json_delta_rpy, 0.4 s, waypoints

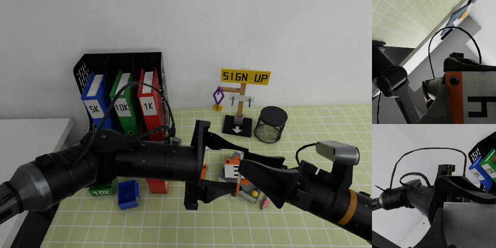R 206 -65 287, 46 88 12, 67 -26 -70, 72. L 208 -46 270, 6 -95 -30, 70 -17 69, 59. Camera 23 24 591, 67 4 -74, 0 -100 -5

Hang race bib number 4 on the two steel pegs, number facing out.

{"right": {"position": {"x": -0.5, "y": 0.4, "z": -0.9}, "rotation": {"roll": -0.3, "pitch": 0.2, "yaw": -0.7}, "grip": 0.84}, "left": {"position": {"x": 0.4, "y": 0.3, "z": -0.1}, "rotation": {"roll": 0.0, "pitch": 0.1, "yaw": 0.0}, "grip": 0.54}}
